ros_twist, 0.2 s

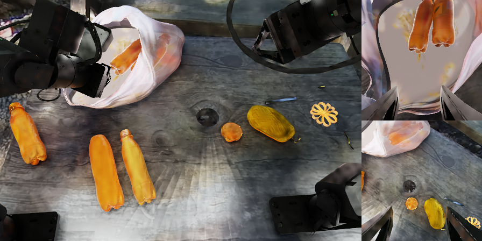R 228 -186 267, 48 28 -83, 50 -87 -1, 65. L 309 145 110, 62 -18 -76, -43 -89 -14, 52. Camera -83 -1 550, 51 -7 -86, -7 -100 3

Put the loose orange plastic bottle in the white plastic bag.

right_twist: {linear: {x: 0.000, y: 0.000, z: 0.000}, angular: {x: 0.00, y: 0.00, z: 0.00}}
right_gripper: {position: 0.066}
left_twist: {linear: {x: -0.291, y: -0.017, z: -0.038}, angular: {x: -0.07, y: 0.48, z: 0.68}}
left_gripper: {position: 0.052}
